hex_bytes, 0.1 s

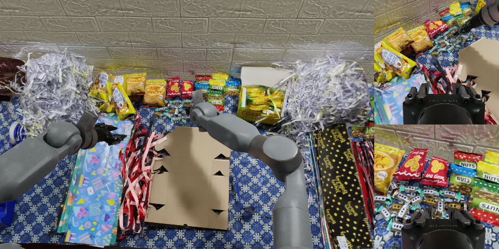R 6 1234 680, -11 81 57, 98 0 20, 32. L -272 1055 477, 36 82 45, 78 0 -63, 49. Camera 1262, -2 90 43, 100 2 0

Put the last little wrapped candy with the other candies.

8177FF7EC800800800AEC800800800800800800810
